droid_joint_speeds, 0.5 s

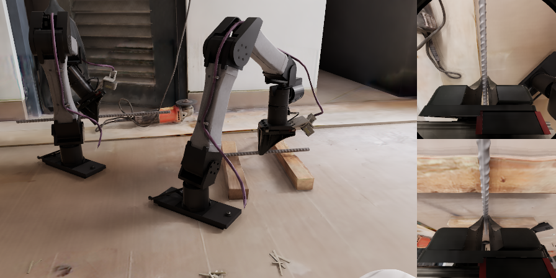R joints -11 109 78 -60 0 43, 316 -264 55, -1 0 -100, -80 -60 1, 10. L joints 45 76 51 -68 33 97, 180 321 90, 33 -43 -84, -78 -62 0, 10. Camera -591 -637 464, 79 50 -36, 53 -85 0

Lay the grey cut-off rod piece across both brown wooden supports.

[0.00, 0.00, -0.01, 0.00, 0.00, 0.00, 1.00, 0.00, 0.00, 0.00, 0.00, 0.00, 0.00, 1.00]
